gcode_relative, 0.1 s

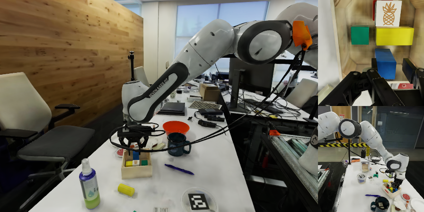R 726 -1 61, 1 -1 -100, 92 39 0, 45. Camera 451 578 523, 25 -91 -33, -96 -26 1

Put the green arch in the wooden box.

G91 G1 X-3.4 Y13.7 Z7.9 A0.0 B0.0 C2.6 S44.7
